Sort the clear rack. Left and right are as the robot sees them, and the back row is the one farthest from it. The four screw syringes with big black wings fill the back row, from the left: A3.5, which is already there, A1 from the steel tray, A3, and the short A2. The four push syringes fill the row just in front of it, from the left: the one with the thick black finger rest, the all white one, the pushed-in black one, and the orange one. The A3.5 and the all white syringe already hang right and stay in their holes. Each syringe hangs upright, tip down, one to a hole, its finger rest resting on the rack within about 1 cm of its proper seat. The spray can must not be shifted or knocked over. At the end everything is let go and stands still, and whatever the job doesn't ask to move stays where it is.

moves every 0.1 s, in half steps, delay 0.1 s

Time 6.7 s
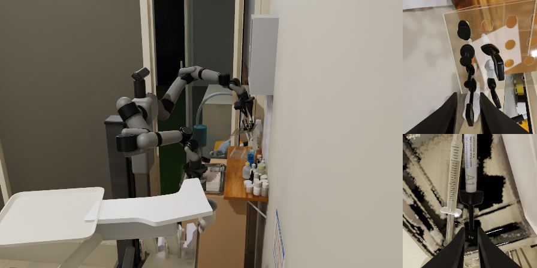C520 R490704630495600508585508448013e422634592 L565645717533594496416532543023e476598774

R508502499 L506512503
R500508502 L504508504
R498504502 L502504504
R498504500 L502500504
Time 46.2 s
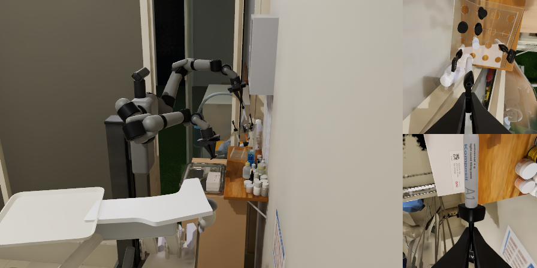C520 R513668628526593474595471488004e430622594 L555626725531595492406531510006e466590778

L500494438506514501500
L502490438504514502500
L500490442504514502500
L502512458502510502500
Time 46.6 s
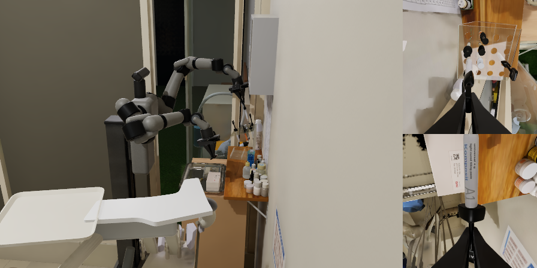C520 R513668628526593474595471488004e430622594 L555624713530595493407531520006e470587771

L507524473500506502500
L508528481
L506520483502504500500
L507512485
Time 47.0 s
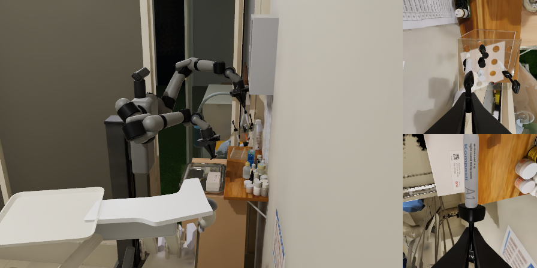C520 R513668628526593474595471488004e430622594 L556629708528596493407528524006e473587767

L507510487
L505510491
L503512494
L503512494e508516503
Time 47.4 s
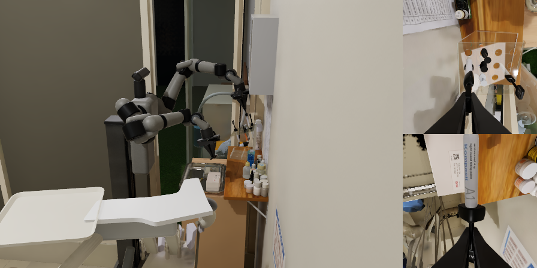C520 R513668628526593474595471488004e430622594 L558631707528596493407529524006e474588766

L503512494e510518501
L504506500
hold
hold
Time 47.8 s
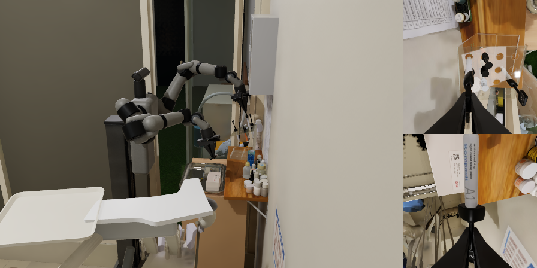C520 R513668628526593474595471488004e430622594 L558633706528596492408529525006e475591766

hold
L500498500
L500500500
L502506498
L502510498
L504516498
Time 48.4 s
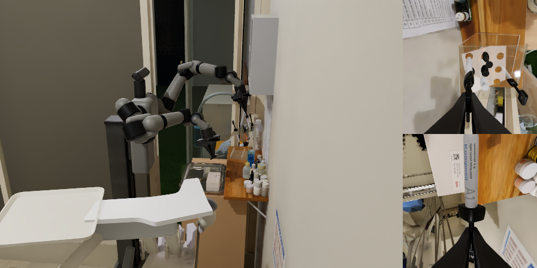C520 R513668628526593474595471488004e430622594 L558634706528596493408529525006e475591766

L504518498
L504520498
L504514500
L502508500
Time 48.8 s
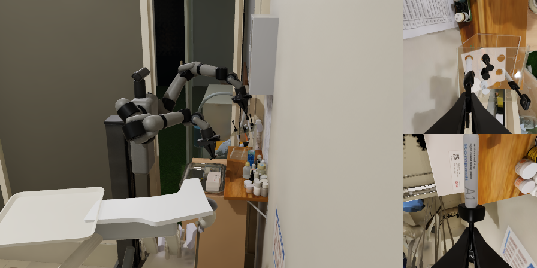C520 R513668628526593474595471488004e430622594 L559636706528596492407529525006e476592766

L500506498
L500506498
L500504500
hold
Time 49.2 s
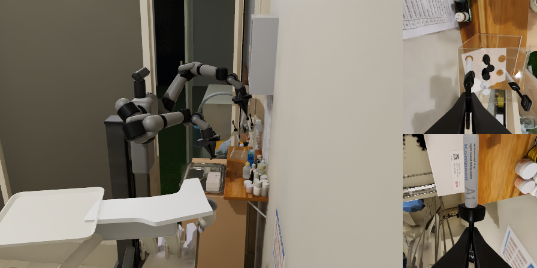C520 R513668628526593474595471488004e430622594 L559637706528596492408529525006e476592766

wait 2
L508522497500502504500
L514538495503502506500
L512532495
L510524497502500504500
